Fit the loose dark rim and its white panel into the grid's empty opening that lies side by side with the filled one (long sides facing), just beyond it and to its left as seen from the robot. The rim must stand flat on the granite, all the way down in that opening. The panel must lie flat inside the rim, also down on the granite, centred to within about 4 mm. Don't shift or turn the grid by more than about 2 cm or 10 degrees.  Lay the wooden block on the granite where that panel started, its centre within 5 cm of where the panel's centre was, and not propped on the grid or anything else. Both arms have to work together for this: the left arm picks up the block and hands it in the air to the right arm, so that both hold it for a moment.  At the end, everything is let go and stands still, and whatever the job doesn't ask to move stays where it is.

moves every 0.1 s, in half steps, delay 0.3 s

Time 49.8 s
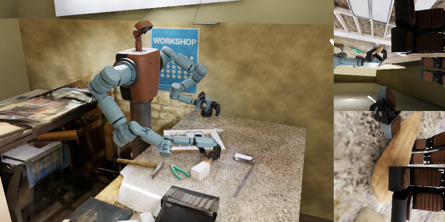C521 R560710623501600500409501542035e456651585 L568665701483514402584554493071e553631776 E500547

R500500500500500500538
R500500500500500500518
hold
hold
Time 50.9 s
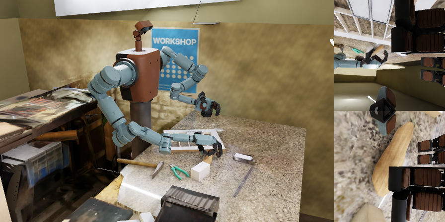C521 R560703625500600498409501541063e455651583 L568665701483514402584554493071e553631776 E500547

R501486502
hold
hold
hold
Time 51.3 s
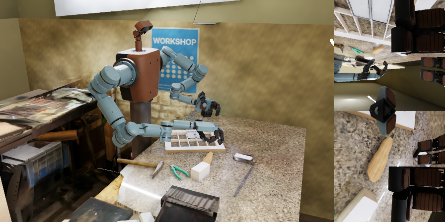C521 R560686625501600500409501541063e454649578 L568665701483514402584554493071e553631776 E500547

hold
hold
hold
hold
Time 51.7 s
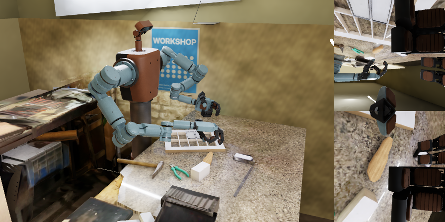C521 R560686625501600500409501541063e454649578 L568665701483514402584554493071e553631776 E500547

hold
hold
hold
hold
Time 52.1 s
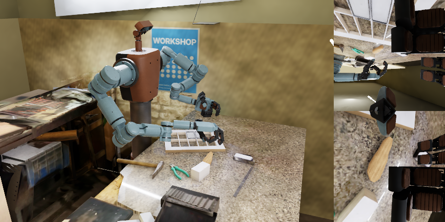C521 R560686625501600500409501541063e454649578 L568665701483514402584554493071e553631776 E500547

hold
hold
hold
hold
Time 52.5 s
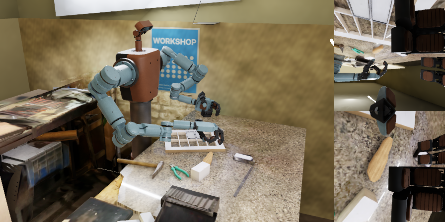C521 R560686625501600500409501541063e454649578 L568665701483514402584554493071e553631776 E500547

done
